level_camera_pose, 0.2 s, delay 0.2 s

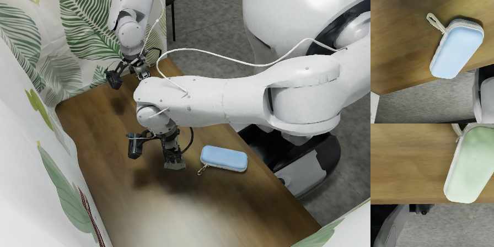R -161 706 687, 8 100 3, -51 2 86, 121. L -31 689 378, 17 98 2, -6 -1 100, 121. Camera 873, -1 82 57, 100 1 0
R460677422508600503449502586121 L492672344517598502494499600121

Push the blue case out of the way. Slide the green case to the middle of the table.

R463684430514599506452502588121 L505680351512599501502498600121
